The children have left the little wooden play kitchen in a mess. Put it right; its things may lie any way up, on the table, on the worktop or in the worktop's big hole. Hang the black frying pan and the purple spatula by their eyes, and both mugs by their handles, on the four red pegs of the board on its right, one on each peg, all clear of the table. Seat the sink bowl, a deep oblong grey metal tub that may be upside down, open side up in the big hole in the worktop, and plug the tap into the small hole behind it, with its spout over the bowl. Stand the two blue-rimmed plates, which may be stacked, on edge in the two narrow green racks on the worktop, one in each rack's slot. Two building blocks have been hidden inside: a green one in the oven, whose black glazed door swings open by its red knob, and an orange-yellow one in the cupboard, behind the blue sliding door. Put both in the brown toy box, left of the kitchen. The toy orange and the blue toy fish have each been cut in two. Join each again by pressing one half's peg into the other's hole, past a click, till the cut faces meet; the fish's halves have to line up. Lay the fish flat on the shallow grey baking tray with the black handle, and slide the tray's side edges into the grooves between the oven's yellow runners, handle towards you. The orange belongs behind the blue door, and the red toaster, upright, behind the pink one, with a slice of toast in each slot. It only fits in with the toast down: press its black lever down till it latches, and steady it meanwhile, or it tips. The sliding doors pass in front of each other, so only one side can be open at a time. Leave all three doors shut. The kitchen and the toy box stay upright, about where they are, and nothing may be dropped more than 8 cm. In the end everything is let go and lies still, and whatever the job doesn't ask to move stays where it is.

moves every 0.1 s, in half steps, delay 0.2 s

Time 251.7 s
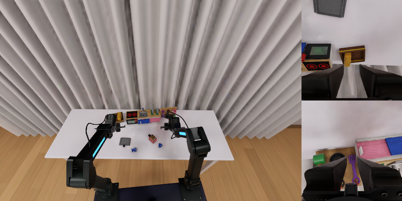C547 R534735398476571566403484482018 L430708372485584552402494481026

R493510515503500492500 L487508465511508489500
R488512519503500490500 L482516452517508485500
R484512521503498490500 L478518450519508483500
R484512521503498490500 L479514466525510494500
R488514521503500490500 L480512478526510502500
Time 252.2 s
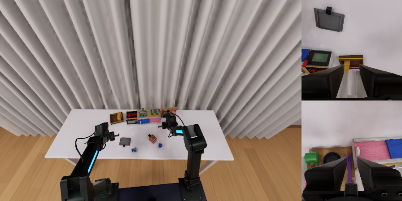C547 R530736402477571567403489478018 L424712358496582556401507484026

R489514517503500492500 L479510486526508506500
R493510513501500492500 L484502495522506506500
R495508514500502494500 L488498497517506509500
R495510512500502494500 L488498499515504509500
R497512508500502494500 L488500497513502509500
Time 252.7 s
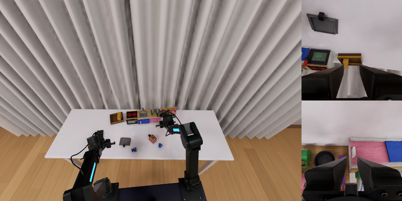C547 R526738407479570568403494475018 L419717352499573568401508489026

R498510506500500494500 L488498499513502509500
R497510508500502494500 L490496499513502509500
R497510508 L490496499511502509500
R497510508500502494500 L490496497511502509500
R502510504 L494494500509502507500
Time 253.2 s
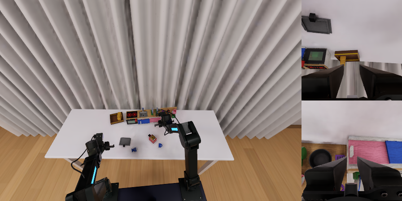C547 R524739409480570568403497474018 L417719351495568573401503490026

R504508500 L498492504506502502500
R506506498 L502490506
R506506500 L502492504
R506506500 L502490504
R506506500 L502490504
